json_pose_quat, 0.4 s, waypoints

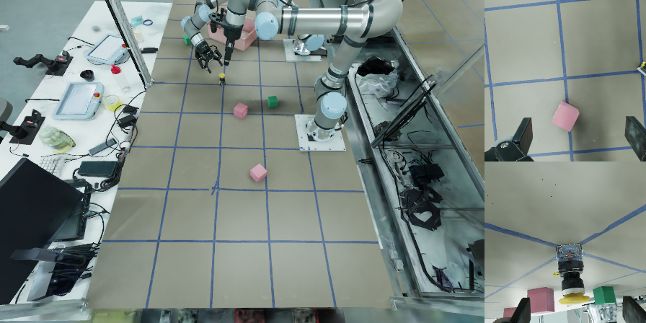R 593 -44 83, -56 59 -58, -76 -65 8, 87. L 512 218 349, 21 1 -98, -7 -100 -2, 88. Camera 459 1128 1013, -2 -49 -87, -100 0 3
{"right": {"position": [0.593, -0.044, 0.083], "rotation": [0.161, -0.799, 0.388, 0.430], "gripper": 0.087}, "left": {"position": [0.512, 0.218, 0.349], "rotation": [0.007, -0.994, 0.037, -0.104], "gripper": 0.088}}

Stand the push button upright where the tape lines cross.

{"right": {"position": [0.605, -0.056, 0.105], "rotation": [0.164, -0.801, 0.386, 0.427], "gripper": 0.088}}
